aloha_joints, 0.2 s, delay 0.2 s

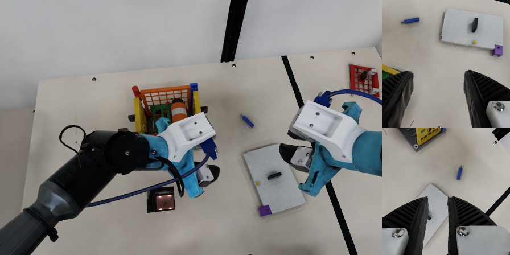R joints -7 64 -60 22 64 -64, 280 -236 212, 47 28 -84, 74 -64 20, 22. L joints -40 101 -77 -34 44 51, 294 -74 144, 14 -61 -78, -95 -29 6, 55. Camera 119 -21 686, 41 -5 -91, -13 -99 0
[-0.706, 1.758, -1.349, -0.590, 0.773, 0.893, 0.56, -0.128, 1.124, -1.040, 0.385, 1.117, -1.122, 0.22]

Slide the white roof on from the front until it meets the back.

[-0.819, 1.870, -1.434, -0.560, 0.689, 0.853, 0.57, -0.247, 1.076, -1.037, 0.534, 1.093, -1.152, 0.21]
